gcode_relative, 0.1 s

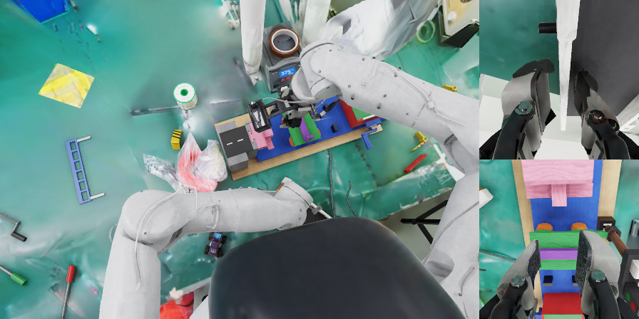R 459 -157 195, -2 26 -96, 100 6 -1, 33. L 175 -138 33, -21 -16 -97, 60 -80 0, 17. Camera 193 25 1044, 21 -5 -98, -25 -97 0

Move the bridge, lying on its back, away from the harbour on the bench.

T1 G91 G1 X0.0 Y0.0 Z0.0 A0.0 B0.0 C0.0 S33.3
T2 G91 G1 X0.1 Y-0.3 Z0.0 A0.0 B0.0 C0.0 S0.0
